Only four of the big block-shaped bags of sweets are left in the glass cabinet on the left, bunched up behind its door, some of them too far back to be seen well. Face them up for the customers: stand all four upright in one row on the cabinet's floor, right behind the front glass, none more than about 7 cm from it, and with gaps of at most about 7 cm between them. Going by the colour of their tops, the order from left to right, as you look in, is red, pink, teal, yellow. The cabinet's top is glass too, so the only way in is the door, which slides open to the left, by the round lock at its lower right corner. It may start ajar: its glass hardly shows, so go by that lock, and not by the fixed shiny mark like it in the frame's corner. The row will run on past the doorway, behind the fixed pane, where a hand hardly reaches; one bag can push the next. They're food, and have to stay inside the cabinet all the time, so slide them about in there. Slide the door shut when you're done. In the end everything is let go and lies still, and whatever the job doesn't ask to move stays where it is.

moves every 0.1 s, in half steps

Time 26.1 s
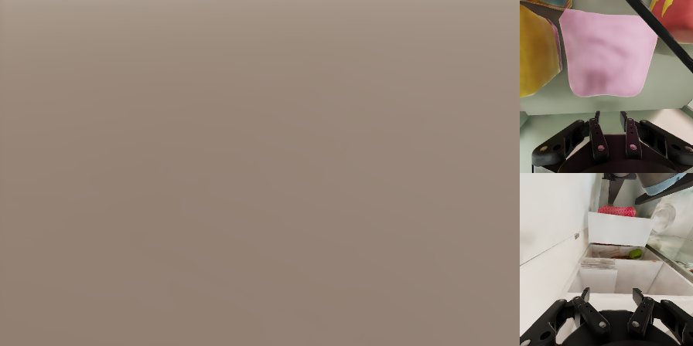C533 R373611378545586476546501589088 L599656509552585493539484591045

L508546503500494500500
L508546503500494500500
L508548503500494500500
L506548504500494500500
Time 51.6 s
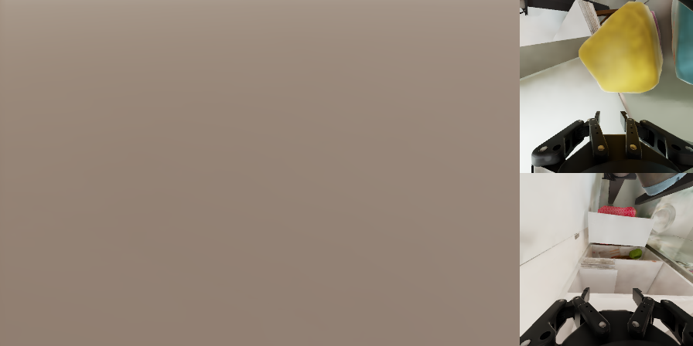C533 R373611378545586476546501589088 L534649481496565424574553542046

L482508646510482461500
L468508680512478453500
L453508708516472447500
L434508727520468443500
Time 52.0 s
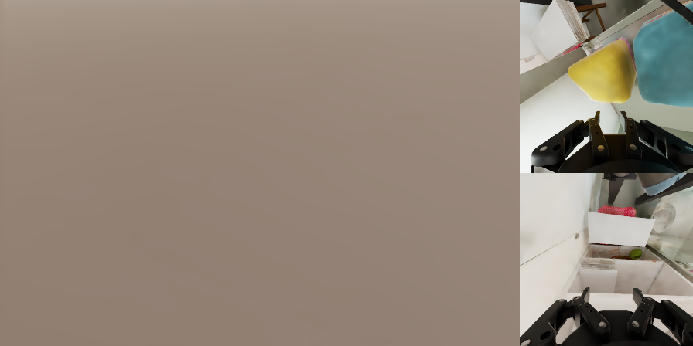C533 R373611378545586476546501589088 L531650500515567427578537550046

L415508734521464440500
L397508734524464441500
L385506723525464443500
L377506704525464447500
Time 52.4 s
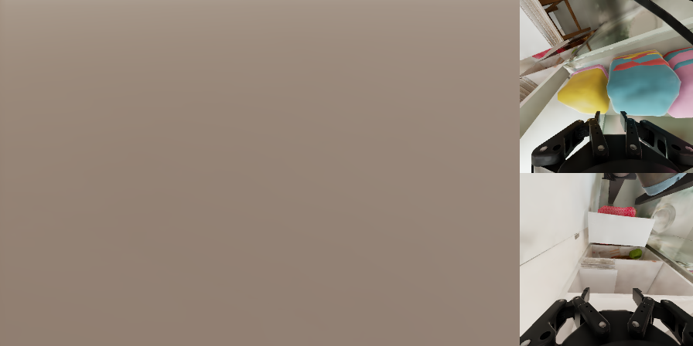C533 R373611378545586476546501589088 L520650528541567438576513564046

L382504677523468452500
L394504644518472461500
L417504605515478472500
L442504568509486482500
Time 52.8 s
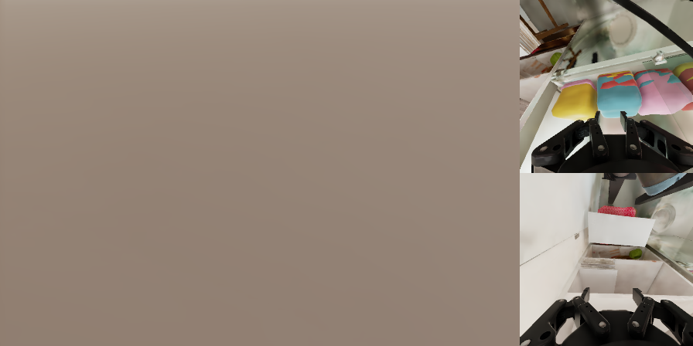C533 R373611378545586476546501589088 L508650546559562449568494573046

L466504540506492490500
L481502521502496495500
L490502512
L494502505
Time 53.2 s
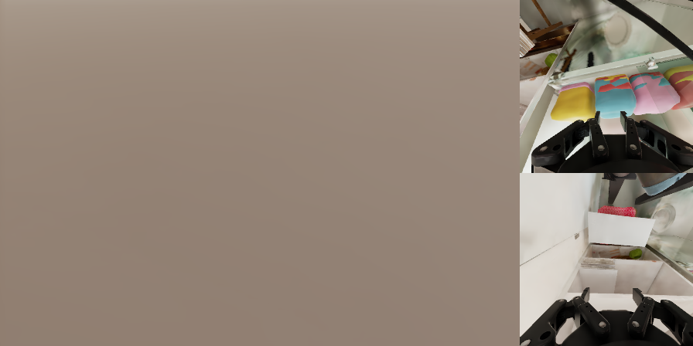C533 R373611378545586476546501589088 L504650550563561452566491575046

L497502504
hold
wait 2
L515514512501498502500
L549552551498492505500
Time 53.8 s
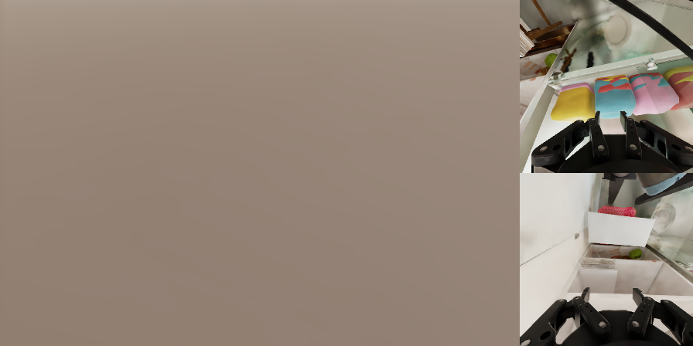C533 R373611378545586476546501589088 L504651551563561452566491575046

L592608606497482508500
L625666665495474512500
L608648645494478510500
L606682673492474511500
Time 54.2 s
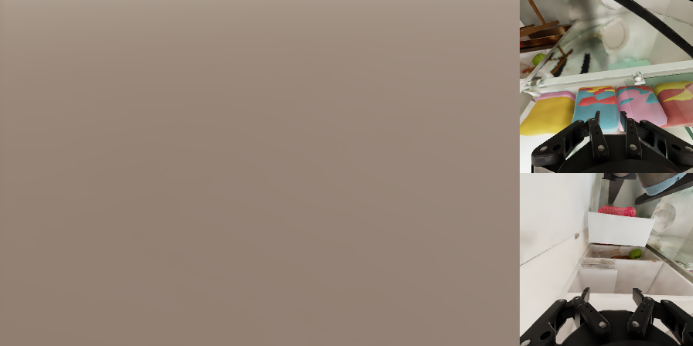C533 R373611378545586476546501589088 L516666566564563456560495580046

L573638629495482507500
L564652638495480507500
L549634619495482507500
L534602588496488505500
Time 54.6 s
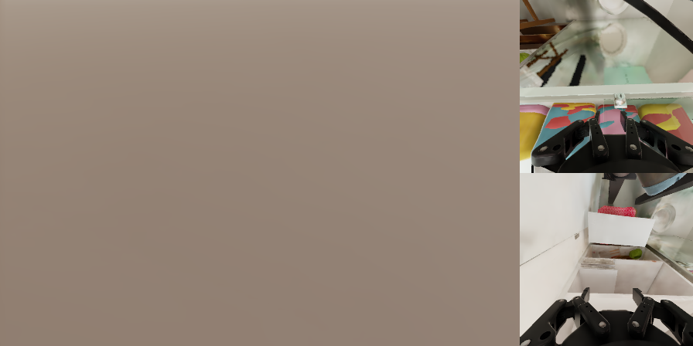C533 R373611378545586476546501589088 L525686583566564460552499585046

L523568558497492504500
L512538532
L507518514
L504508507
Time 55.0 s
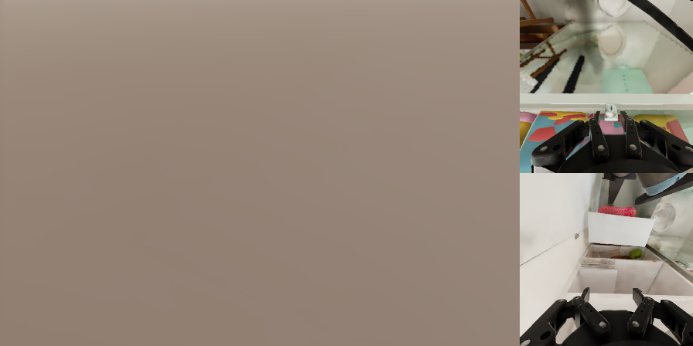C533 R373611378545586476546501589088 L526690587566564461551500586046

L504504503
hold
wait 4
L506506495
L515514490
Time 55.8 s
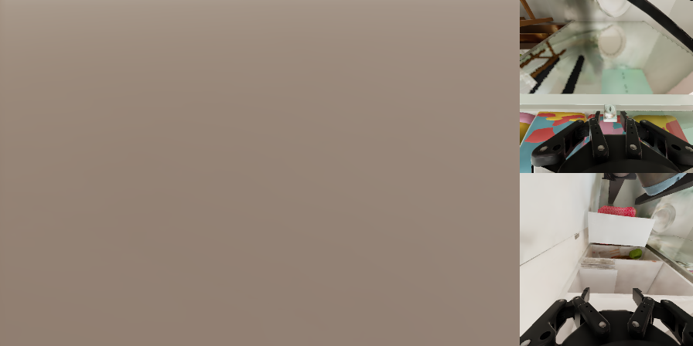C533 R373611378545586476546501589088 L527691587566564461551500586046

L517516489
L522522486
L525526483
L523524484
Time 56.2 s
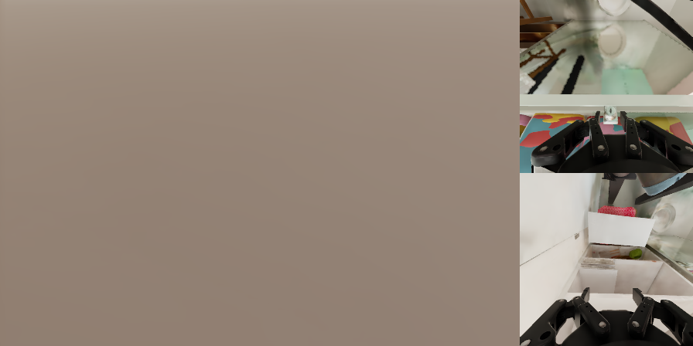C533 R373611378545586476546501589088 L529693586566564461551500586046

L525526483
L527526482
L524524486
L518520482
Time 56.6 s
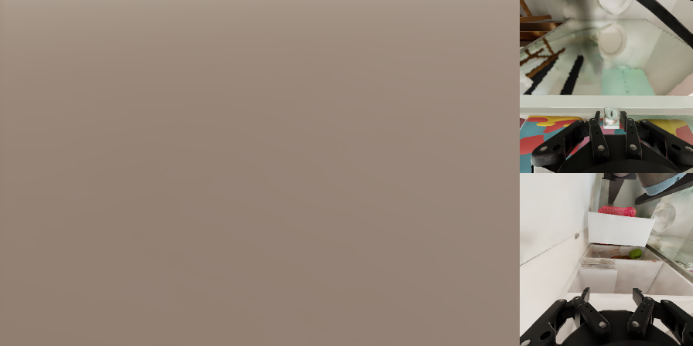C533 R373611378545586476546501589088 L532696584566564461551500586046

L510514479
L499510476
L492506471
L483506466
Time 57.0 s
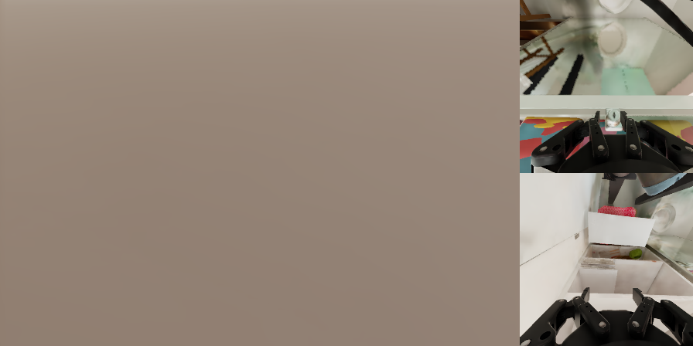C533 R373611378545586476546501589088 L533697582566564461551500586046

L477504460
L476502456
L473500455
L472500454
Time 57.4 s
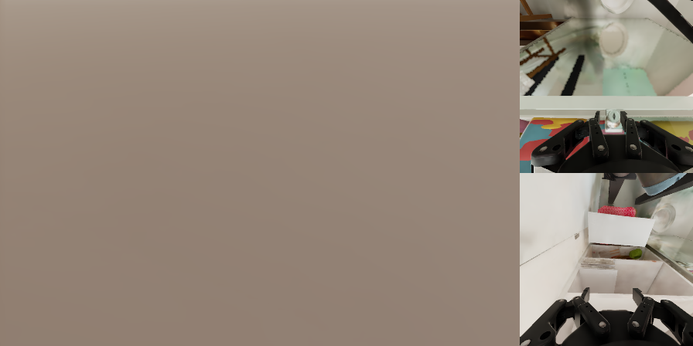C533 R373611378545586476546501589088 L531698577566564461551500586046

L475500459
L475500459
L475500459
L474500457
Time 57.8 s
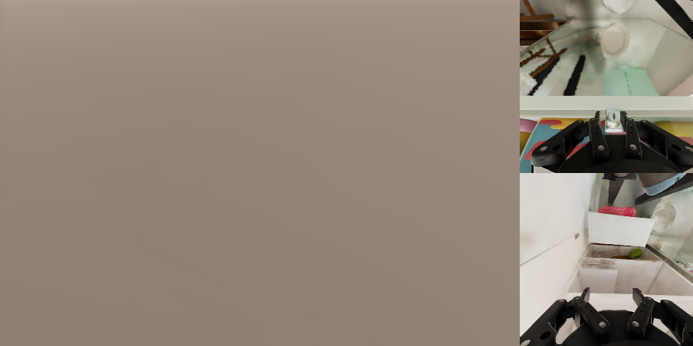C533 R373611378545586476546501589088 L528698572566564461551500586046

L473500455
L472500454
L472500454
L472500454
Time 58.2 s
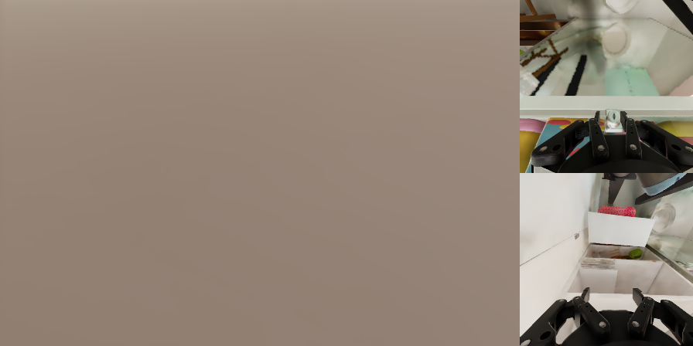C533 R373611378545586476546501589088 L525698567566564461551500586046

L472500454
L472500454
L472500454
L472500454
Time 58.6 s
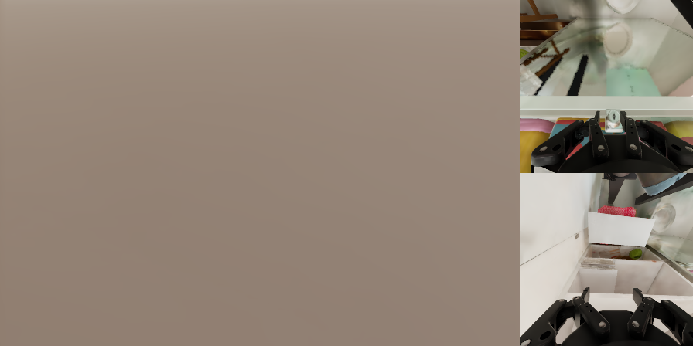C533 R373611378545586476546501589088 L522698562566564461551500586046

L472500454
L472500454
L472498454
L472498454
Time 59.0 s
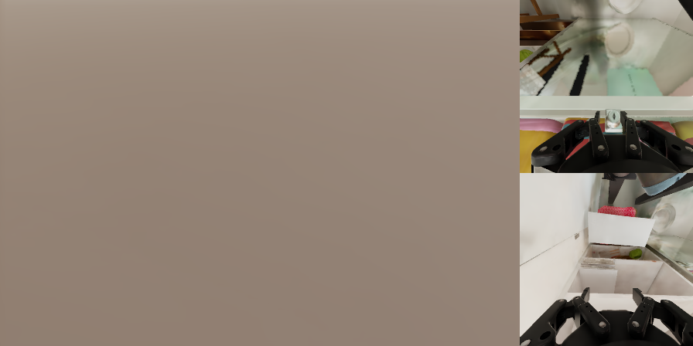C533 R373611378545586476546501589088 L519698557566564461551500586046

L472498454
L472498454
L473498455
L473498455
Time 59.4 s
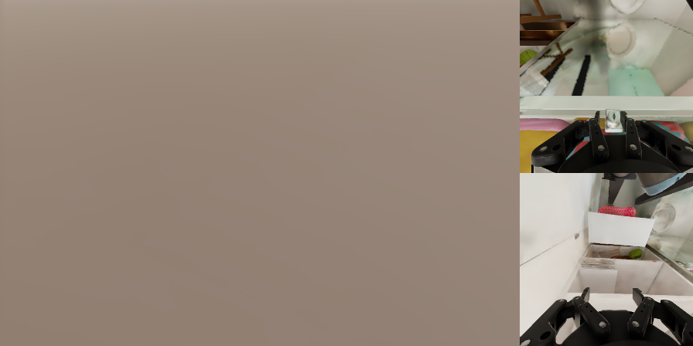C533 R373611378545586476546501589088 L516698552566565461551500586046

L473498455
L472498454
L472498454
L472498454
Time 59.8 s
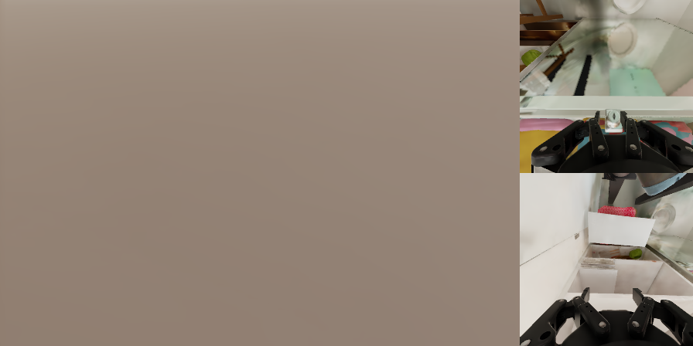C533 R373611378545586476546501589088 L513698546566565461551500586046

L472498454
L477498464
L477498464
L477498464
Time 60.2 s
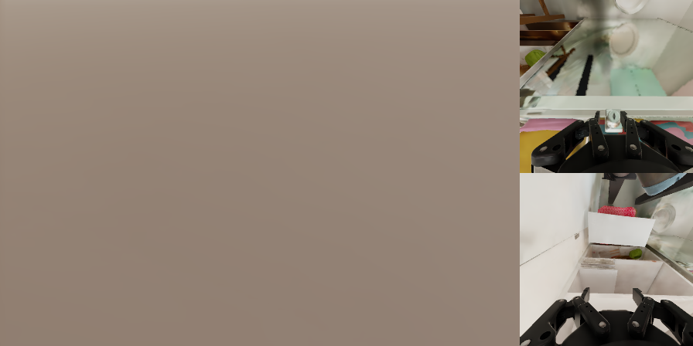C533 R373611378545586476546501589088 L510698542566565461551500586046

L476498461
L475500459
L474500457
L473500455
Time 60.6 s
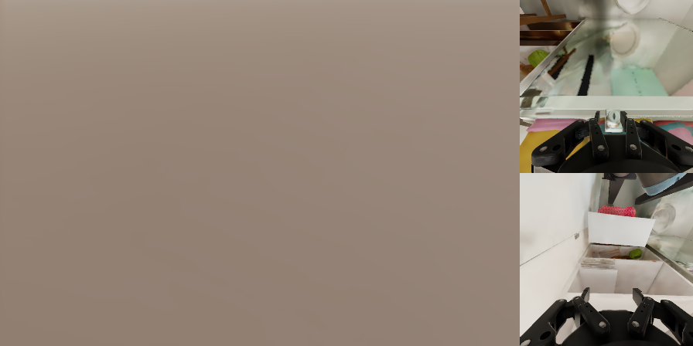C533 R373611378545586476546501589088 L508698537566564461551500586046

L473498455
L472498454
L472498454
L472498454
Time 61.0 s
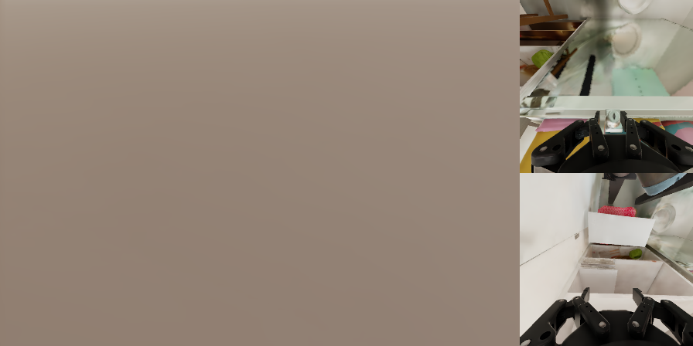C533 R373611378545586476546501589088 L505698532566565461550500586046

L472498454
L470498455
L471498456
L471498456
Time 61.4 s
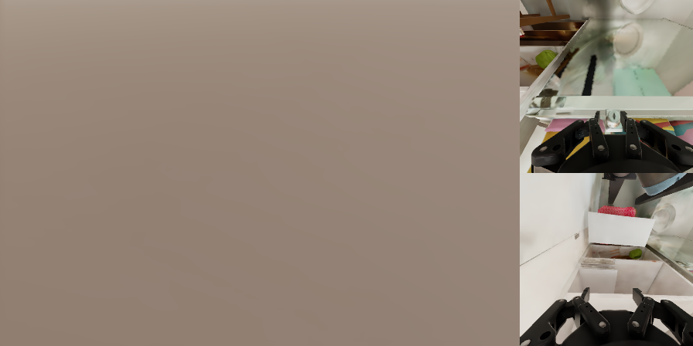C533 R373611378545586476546501589088 L501698527566565461551500586046

L473500455
L473500455
L472500454
L472500454
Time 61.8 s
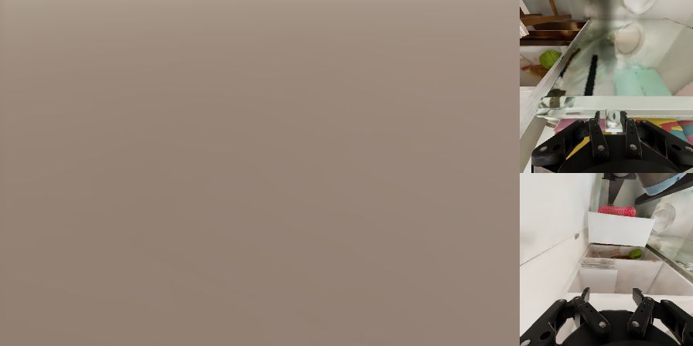C533 R373611378545586476546501589088 L498698522566564462550500586046

L472500454
L470498455
L471498456
L471498456
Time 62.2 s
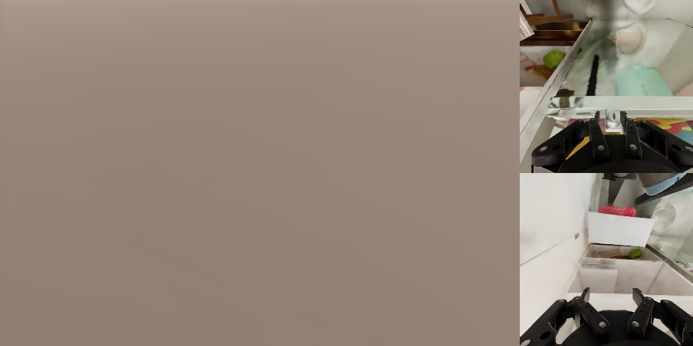C533 R373611378545586476546501589088 L495698516566565461551500586046

L471498456
L473498455
L473500455
L473500455
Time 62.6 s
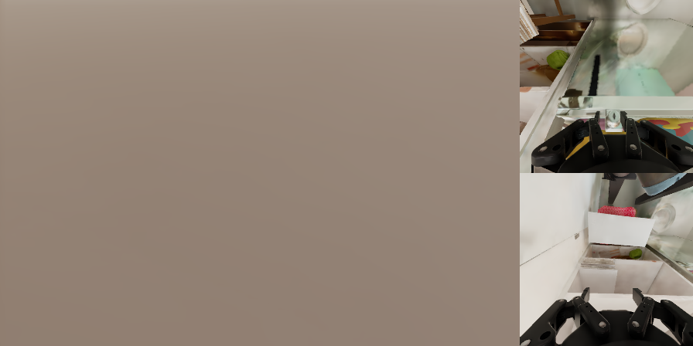C533 R373611378545586476546501589088 L492697511566565462550500586046

L473500455
L472500454
L472498454
L477498464
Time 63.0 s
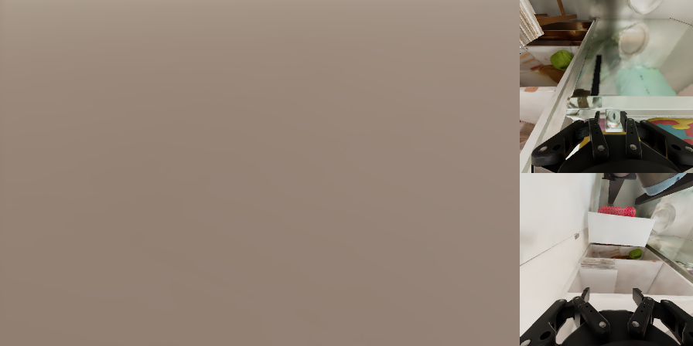C533 R373611378545586476546501589088 L489698506566564462550500586046

L480498470
L482498473
L484498477
L485498479
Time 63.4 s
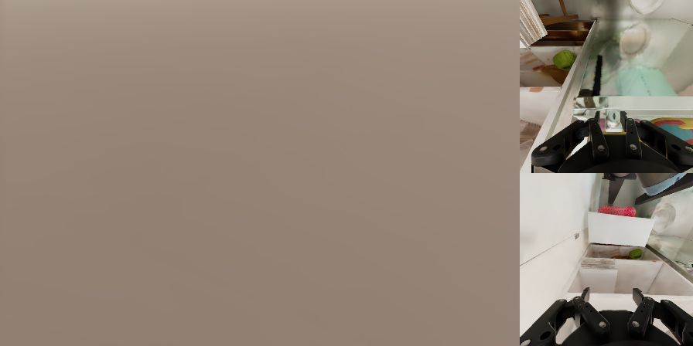C533 R373611378545586476546501589088 L487698503566565462551500586046

L486498480
L486498480
L486500480
L487500480
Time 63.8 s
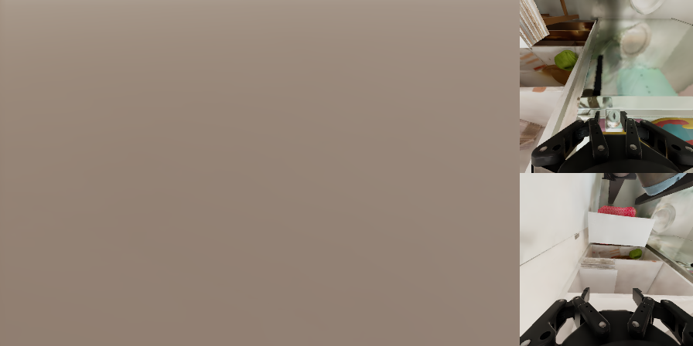C533 R373611378545586476546501589088 L486697501566564462550500586046

L487500480
L487500480
L487500480
L486500480
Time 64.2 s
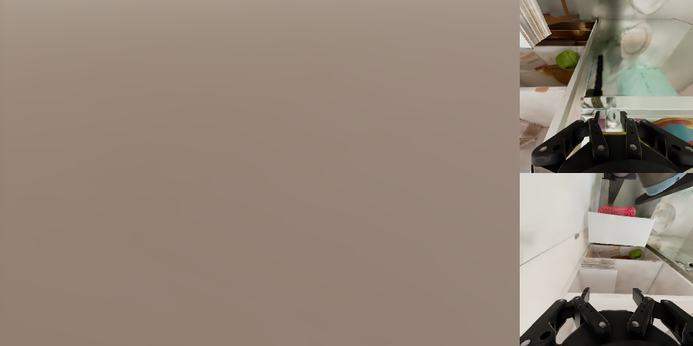C533 R373611378545586476546501589088 L485698499566564462550500586046

L486498480
L486498480
L486498480
L486500482
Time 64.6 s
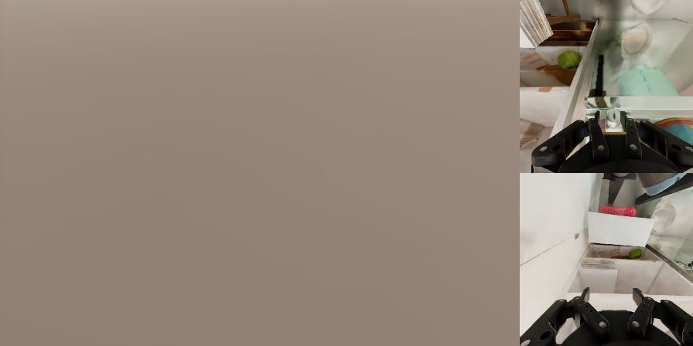C533 R373611378545586476546501589088 L484697497566564462550500586046

L488500481
L488500481
L488500481
L489500483
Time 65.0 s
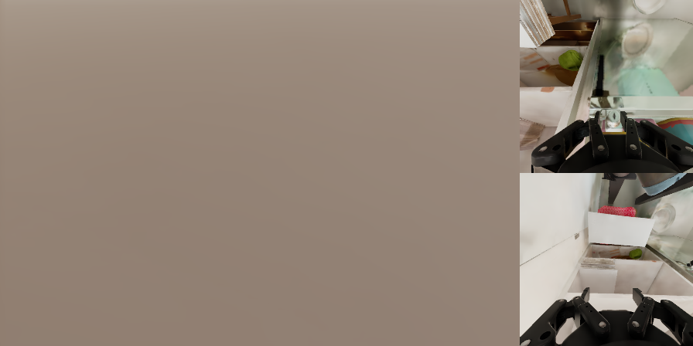C533 R373611378545586476546501589088 L483698495566564462550500586046

L490498485
L489498488
L489498488
L489498488
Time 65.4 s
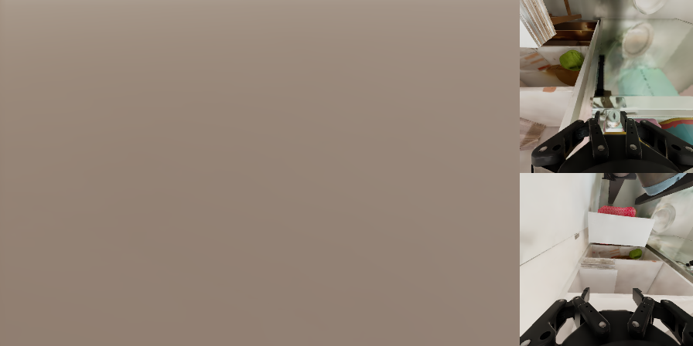C533 R373611378545586476546501589088 L482697494566564462550500586046

L492500488
L493500490
L496500497
L500498504
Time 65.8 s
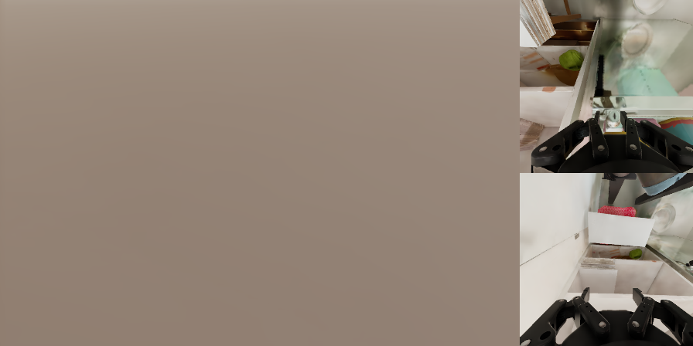C533 R373611378545586476546501589088 L482697494567564462550499587046

L486484516
L472470525
L458452541500500500513
L448440556500500500513
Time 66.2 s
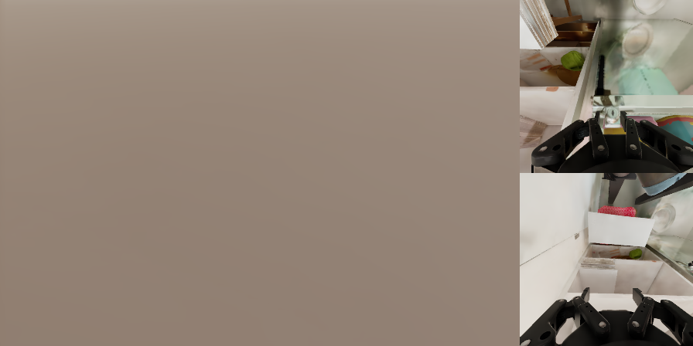C533 R373611378545586476546501589088 L479694496566564461551500586046

L443436565500500500529
L444434571500500500529
L448438569500500500531
L452444565500500500528
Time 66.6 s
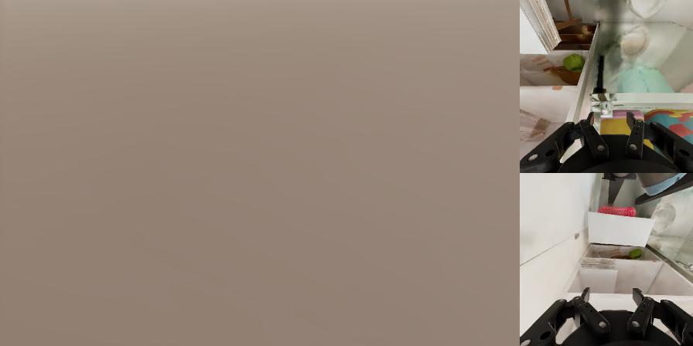C533 R373611378545586476546501589088 L473686504566564461550500586072

L465460547500500500517
L476474532501500502512
L485488519
L491494509
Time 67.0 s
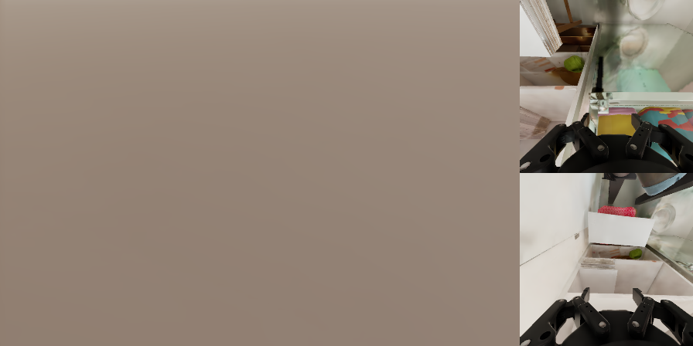C533 R373611378545586476546501589088 L470682508566564461550500586087

L494498505
L497500504
hold
hold
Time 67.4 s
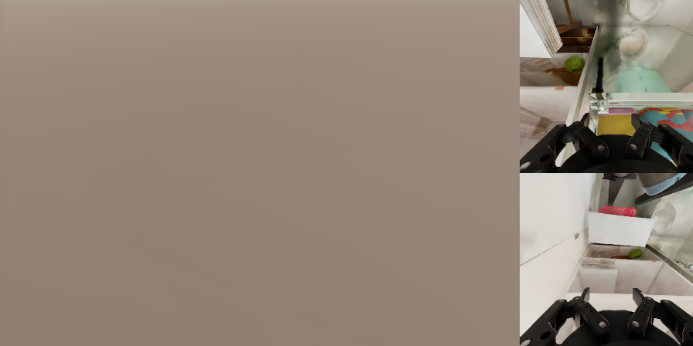C533 R373611378545586476546501589088 L470682509566565462550500586087

hold
hold
hold
hold
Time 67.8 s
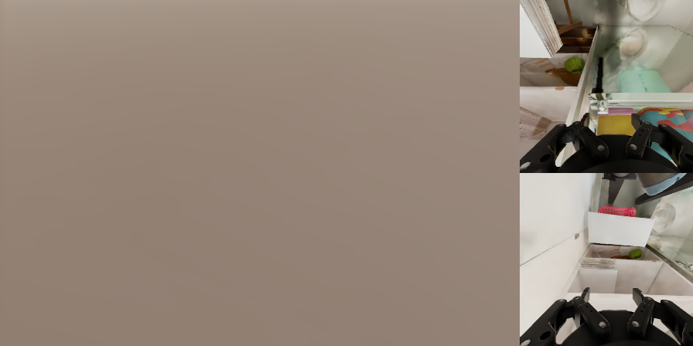C533 R373611378545586476546501589088 L469682509566565462550500586087

hold
hold
hold
hold
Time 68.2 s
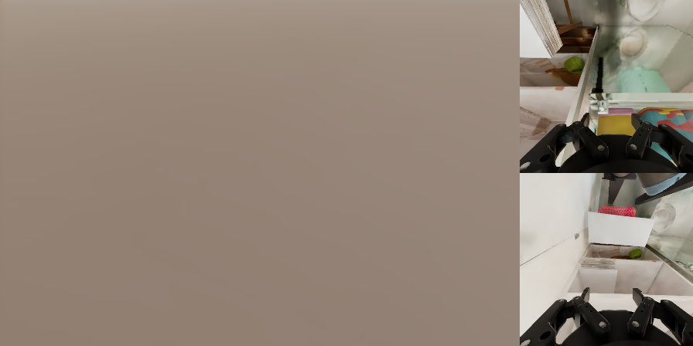C533 R373611378545586476546501589088 L470682509566565462550500586087

hold
hold
hold
hold
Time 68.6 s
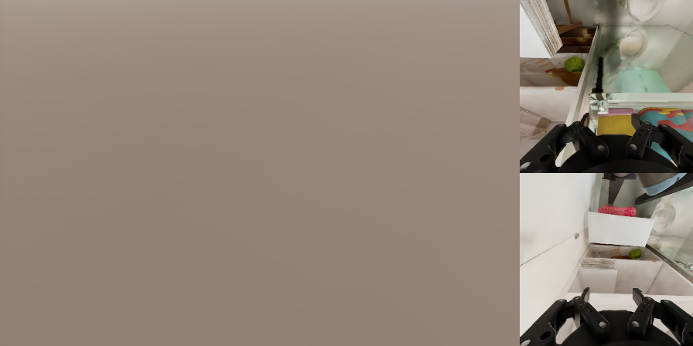C533 R373611378545586476546501589088 L470682509566565462550500586087

done
